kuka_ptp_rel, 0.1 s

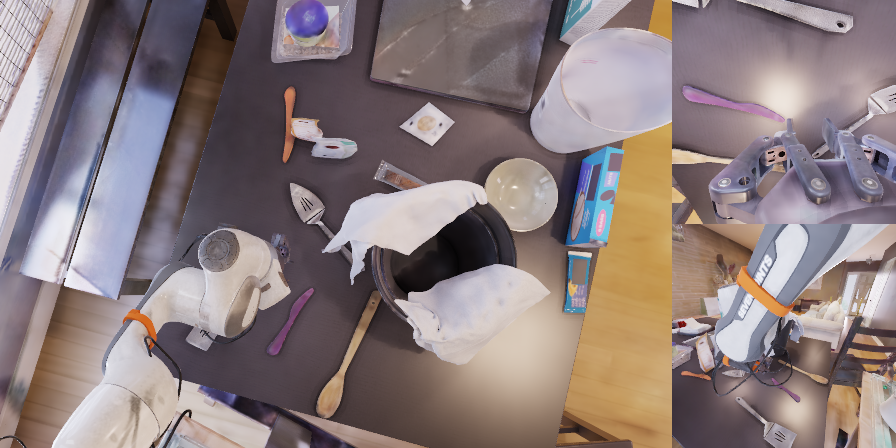R joints 81 34 -55 -127 21 141 87, 507 186 102, 5 -24 -97, 96 26 -1, 37. Camera 519 72 1431, 10 5 -99, 47 -88 0

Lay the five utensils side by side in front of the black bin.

PTP_REL {A1 -3.74, A2 3.58, A3 0.69, A4 7.12, A5 0.82, A6 -5.33, A7 4.43}
GRIP(37.5)
